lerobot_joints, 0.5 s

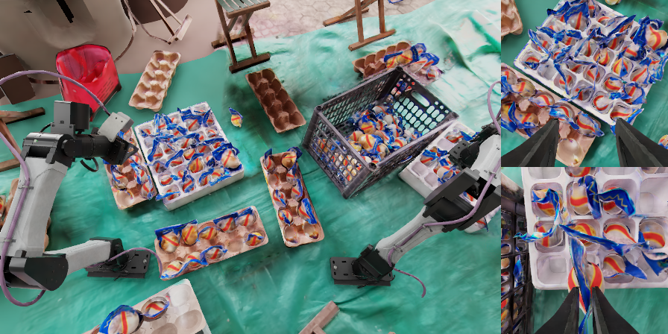R joints -44 115 108 -64 2 6, 326 -724 180, 21 -25 -95, -77 -64 -1, 10. L joints -2 69 79 -66 16 23, 284 341 292, 52 -30 -80, -50 -87 0, 46. Camera -132 -14 966, 47 -1 -88, 3 -100 2
{"right_j1.pos": -44.2, "right_j2.pos": 114.7, "right_j3.pos": 107.9, "right_j4.pos": -64.2, "right_j5.pos": 1.7, "right_j6.pos": 5.9, "right_grip.pos": 11, "left_j1.pos": -2.4, "left_j2.pos": 68.8, "left_j3.pos": 79.0, "left_j4.pos": -66.5, "left_j5.pos": 16.2, "left_j6.pos": 22.6, "left_grip.pos": 52}

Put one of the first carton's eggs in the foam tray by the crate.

{"right_j1.pos": -44.0, "right_j2.pos": 114.4, "right_j3.pos": 103.6, "right_j4.pos": -60.1, "right_j5.pos": 1.6, "right_j6.pos": 5.6, "right_grip.pos": 5, "left_j1.pos": -2.4, "left_j2.pos": 68.8, "left_j3.pos": 79.0, "left_j4.pos": -66.5, "left_j5.pos": 16.2, "left_j6.pos": 22.6, "left_grip.pos": 53}
